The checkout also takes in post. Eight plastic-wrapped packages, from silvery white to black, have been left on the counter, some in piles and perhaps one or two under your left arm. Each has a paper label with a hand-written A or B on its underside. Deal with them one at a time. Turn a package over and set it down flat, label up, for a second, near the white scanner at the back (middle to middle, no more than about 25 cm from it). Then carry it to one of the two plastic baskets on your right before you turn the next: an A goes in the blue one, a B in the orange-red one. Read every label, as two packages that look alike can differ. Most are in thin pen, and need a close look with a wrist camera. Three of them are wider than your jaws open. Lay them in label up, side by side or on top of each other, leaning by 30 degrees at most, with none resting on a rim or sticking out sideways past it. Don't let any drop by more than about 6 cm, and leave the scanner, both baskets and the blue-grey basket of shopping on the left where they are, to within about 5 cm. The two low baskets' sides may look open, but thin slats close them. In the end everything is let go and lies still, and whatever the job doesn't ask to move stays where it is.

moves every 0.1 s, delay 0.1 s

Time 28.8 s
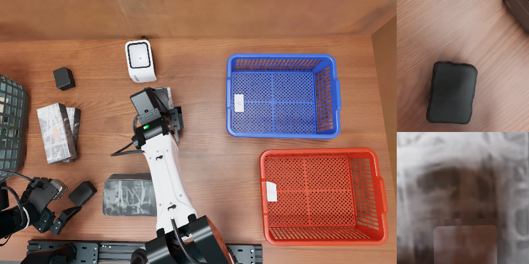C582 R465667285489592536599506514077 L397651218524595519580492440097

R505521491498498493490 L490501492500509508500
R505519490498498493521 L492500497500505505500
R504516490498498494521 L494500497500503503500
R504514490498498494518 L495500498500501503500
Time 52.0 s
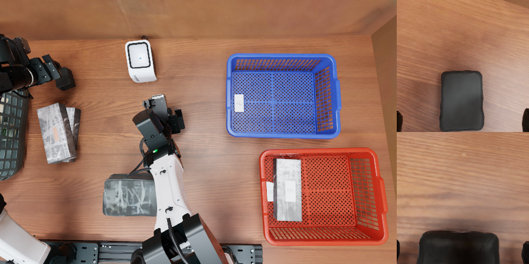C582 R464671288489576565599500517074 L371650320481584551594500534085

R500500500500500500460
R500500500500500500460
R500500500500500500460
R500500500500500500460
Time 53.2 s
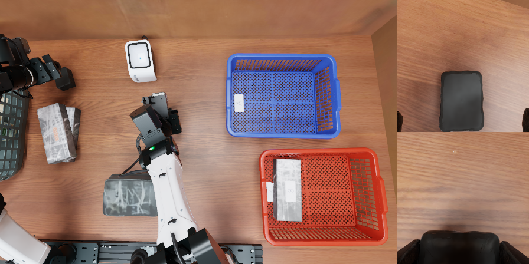C582 R468663287493580559599498515053 L371650320481584551594500534086

R558425531508502503490
R563430531507501503490
R567441530506500503490
R569449530507499502490
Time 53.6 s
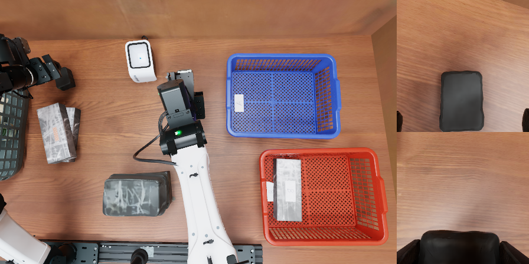C582 R489646297498579561600498505053 L371650320481584551594500534086

R571463530506499502490
R571479530505498501490
R569501530502498501490
R567520527500498500490
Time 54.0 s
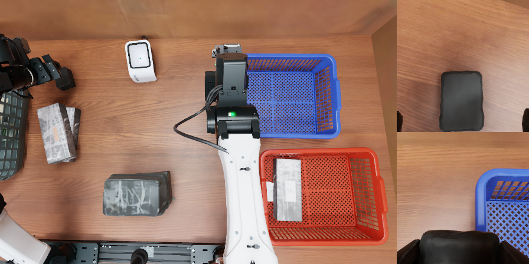C582 R516635307502575566600499498053 L371650320481584551594500534086

R558529523499497501490
R551529521501497501490
R538524519503496501490
R528521515503496501490
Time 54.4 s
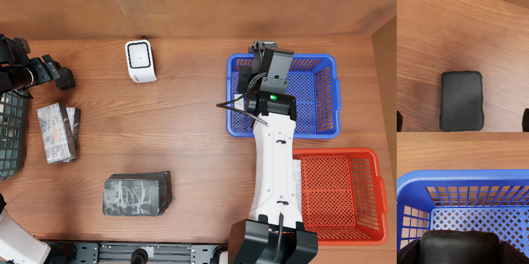C582 R538647313504577563600500494053 L371650320481584551594500534086

R517520511503496501490
R511520508503496500490
R506525504502496500490
R504533499500496501490
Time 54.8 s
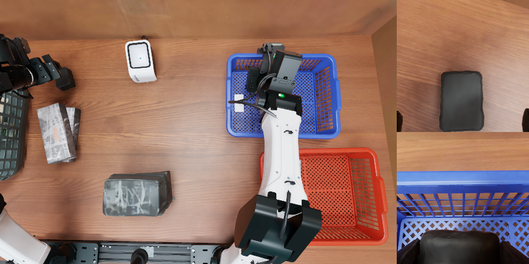C582 R544654318504575566600499494053 L371650320481584551594500534086

R502541494498497502490
R501544491497497502490
R501535490497498502490
R501525491497498502490
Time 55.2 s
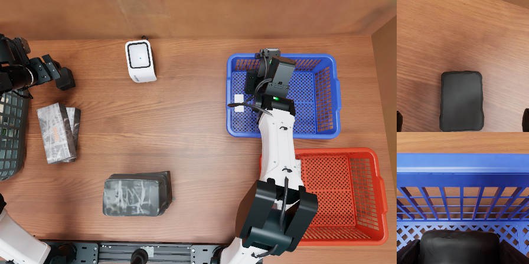C582 R544663319504574567600499495053 L371650320481584551594500534086

R502515493498498502490
R502511494
R502510494499498501534
R502509494500498501534
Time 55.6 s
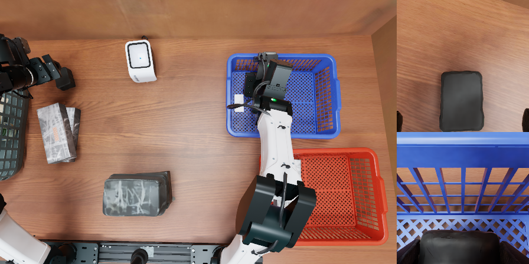C582 R544666318504575566600499495056 L371650320481584551594500534086

R502509493499498501526
R501511491498498502500
R501511491498498502500
R501508493498498501500
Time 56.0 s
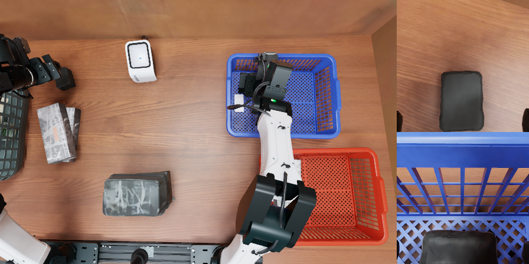C582 R545667318503575566600499495085 L371650320481584551594500534086

R500503497
hold
hold
hold
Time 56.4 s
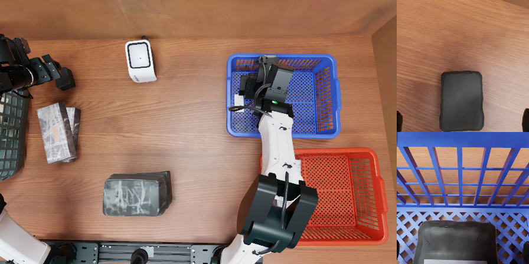C582 R545669317502575566600500497085 L371650320481584551594500534086

hold
hold
R500493499 L500508499
R500486499 L501517498
R501467501 L501537493
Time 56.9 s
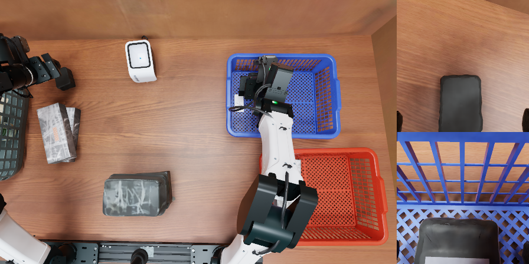C582 R544669316501577564600500497085 L371650321481582554594499534086

R502447505503500500500 L502554487495501500500
R503428512508500499500 L502555486494501500500
R504415518512500498500 L501551487494500500500
R505423516512500497500 L501544489494501500500
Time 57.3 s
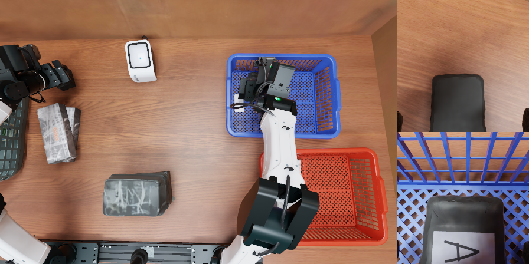C582 R543667313499582557600503497085 L371660321481581556594498534086

R504437514511500497500 L501542488493501500500
R503455510509500498500 L501534487493501500500
R503464508508500498500 L501526488494501500500
R503464508508500498500 L501522489494501500500
